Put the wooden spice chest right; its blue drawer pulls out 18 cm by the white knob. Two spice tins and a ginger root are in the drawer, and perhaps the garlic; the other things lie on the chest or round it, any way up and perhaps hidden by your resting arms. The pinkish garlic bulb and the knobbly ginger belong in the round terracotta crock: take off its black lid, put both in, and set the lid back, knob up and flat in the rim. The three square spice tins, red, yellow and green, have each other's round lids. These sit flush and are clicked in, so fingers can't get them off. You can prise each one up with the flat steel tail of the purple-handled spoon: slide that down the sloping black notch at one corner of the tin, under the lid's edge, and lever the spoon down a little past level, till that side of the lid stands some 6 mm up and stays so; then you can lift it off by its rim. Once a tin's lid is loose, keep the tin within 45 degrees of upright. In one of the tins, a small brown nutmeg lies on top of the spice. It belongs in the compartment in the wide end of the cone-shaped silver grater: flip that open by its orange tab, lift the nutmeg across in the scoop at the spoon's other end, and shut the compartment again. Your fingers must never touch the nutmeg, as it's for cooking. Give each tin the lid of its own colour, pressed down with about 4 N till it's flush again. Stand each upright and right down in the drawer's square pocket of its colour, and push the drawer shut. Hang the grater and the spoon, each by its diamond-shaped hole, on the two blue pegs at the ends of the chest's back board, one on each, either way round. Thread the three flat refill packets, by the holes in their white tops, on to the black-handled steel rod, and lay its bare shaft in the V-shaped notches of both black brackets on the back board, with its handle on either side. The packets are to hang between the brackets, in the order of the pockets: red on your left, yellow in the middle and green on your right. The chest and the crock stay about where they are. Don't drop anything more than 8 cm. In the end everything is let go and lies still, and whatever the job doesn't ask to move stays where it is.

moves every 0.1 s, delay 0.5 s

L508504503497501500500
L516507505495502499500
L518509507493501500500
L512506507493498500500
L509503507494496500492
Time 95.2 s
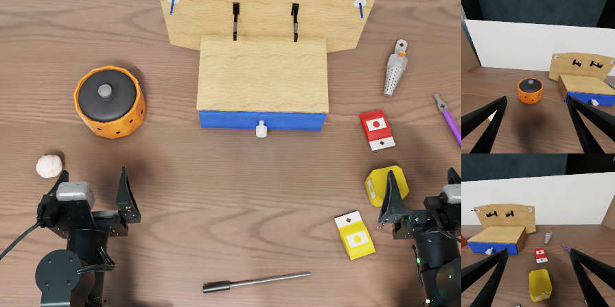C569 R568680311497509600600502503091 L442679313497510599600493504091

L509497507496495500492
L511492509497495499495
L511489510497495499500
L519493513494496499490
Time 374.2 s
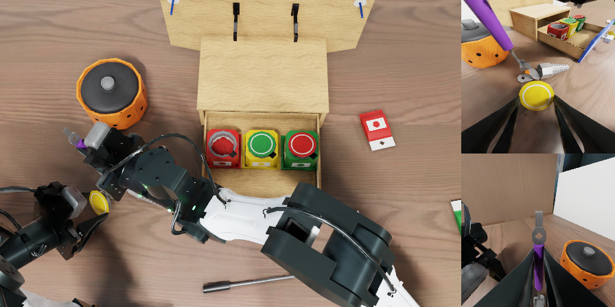C569 R432688326413512548548499588013 L433717309562551560570500428051

R503502502
R502502503
R502501503
R502501503
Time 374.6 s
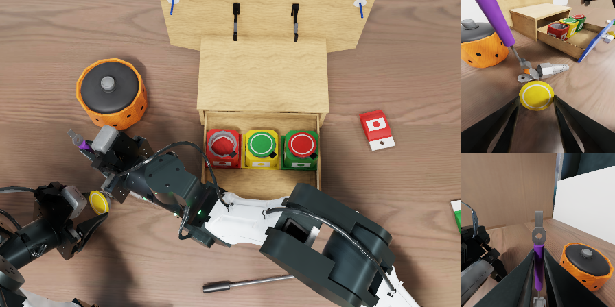C569 R434686325413505548548499587013 L433717309562551560570500428051

R502501503
R501501503
R501501503
R501501503
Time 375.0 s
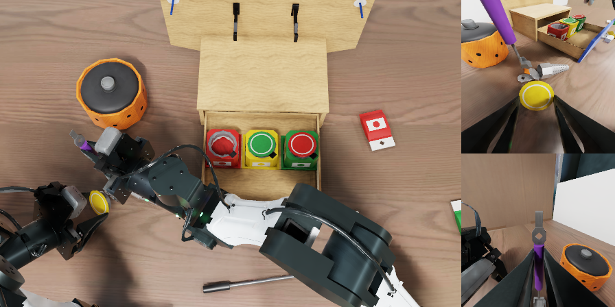C569 R435686325413504549549499587013 L433717309562551560570500428051

R501501502
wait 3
R500491499501500501490
R500482497502499503490
R504473502503500504490
R507464507503501506490
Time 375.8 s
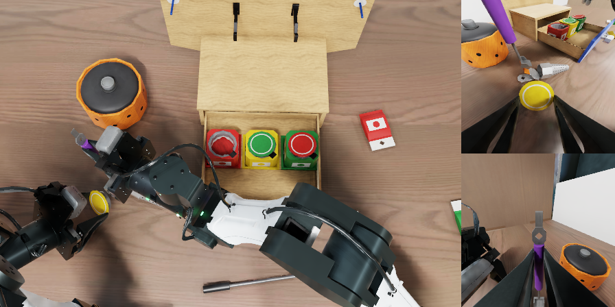C569 R435686325413504549549499587013 L433717309562551560570500428051

R512462508504502506490
R515465506503503506490
R530478509502507503490
R544487515500511501490
R558493524499515500490
R564493528499517500490
R566493528499517501490
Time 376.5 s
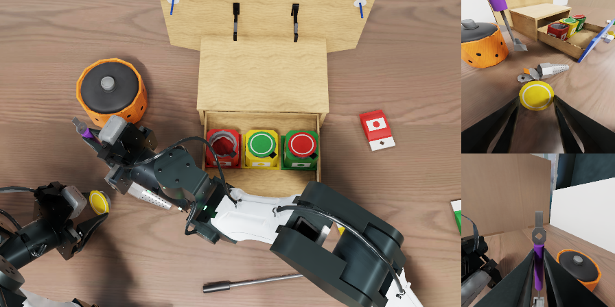C569 R438677328414498552552499586013 L433717309562551560570500428051

R565493526499517501490
R564495526498517500490
R564498525498517499490
R564498525498517499490
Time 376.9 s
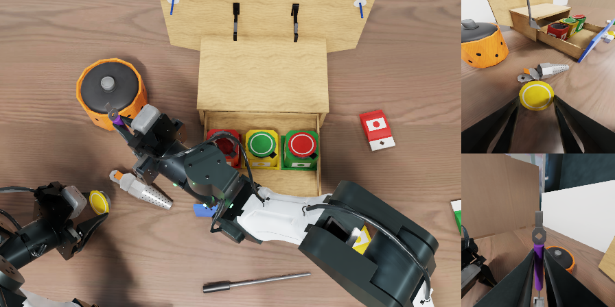C569 R455676334422500563563500578013 L433717309562551560570500428051

R565499525498517499490
R564499525498516499490
R564500524498516499490
R564500524497516498490
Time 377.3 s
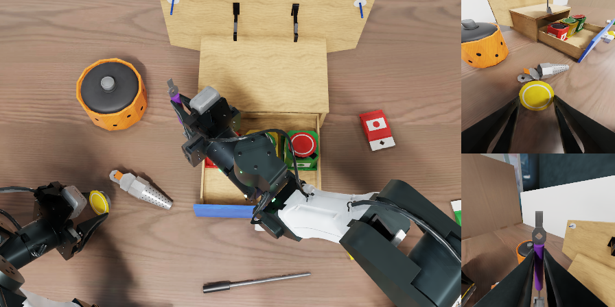C569 R478675343436501577577501564013 L433717309562551560570500428051

R563500523497516498490
R561492525500515500490
R559487527501514501490
R560497528499514499490
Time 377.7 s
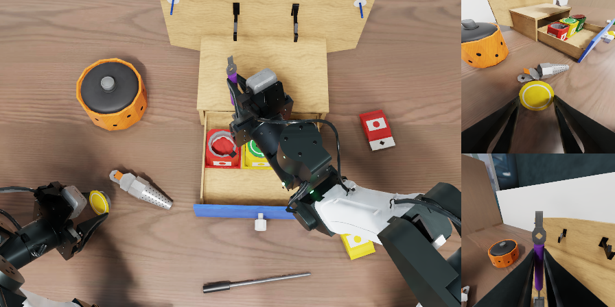C569 R501675352453503588588501547013 L433717309562551560570500428051

R559504528497514498490
R555506525497513498490
R551507523497513498490
R533513522499512499490
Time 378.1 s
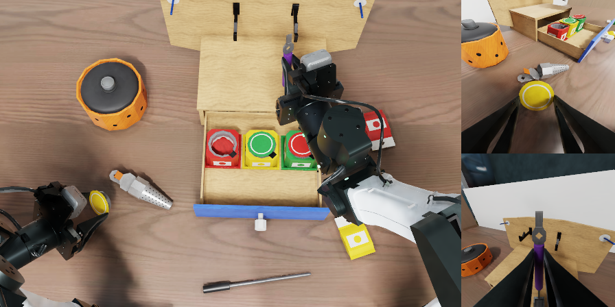C569 R521674360469505595595501531013 L433717309562551560570500428051

R519521522501512499490
R509524520500509499490
R507523518499508499490
R503511520500505499490
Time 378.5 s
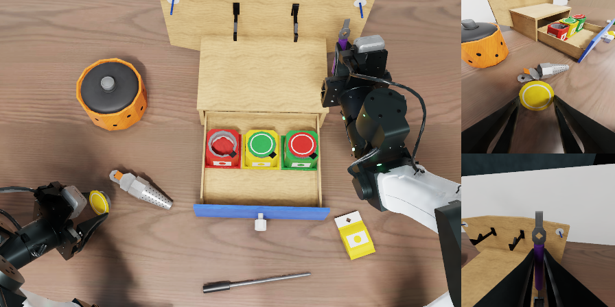C569 R546676368490509599600500510013 L433717309562551560570500428051

R500503522
R498499518
R498499512
R499502508
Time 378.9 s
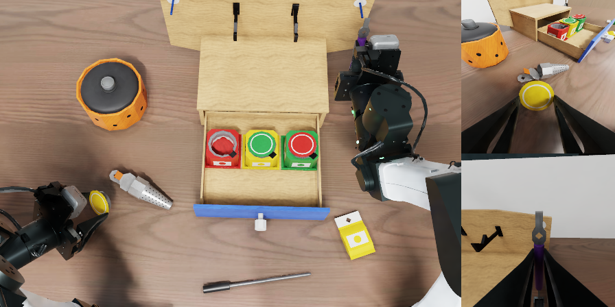C569 R552685372501511599600499499013 L433717309562551560570500428051

R499502508
R499502508
R498502508
R499502505
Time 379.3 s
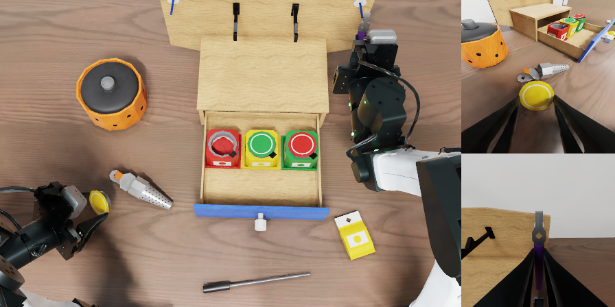C569 R552685376504509599600499496013 L433717309562551560570500428051

R499502503
R499501502
hold
hold
hold
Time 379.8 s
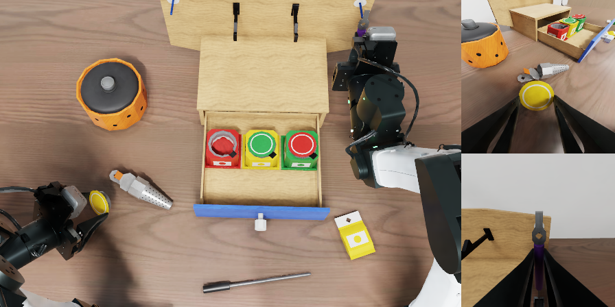C569 R552685377504510599600499496013 L433717309562551560570500428051

hold
R501501502
R501502504
R502502506500501500490
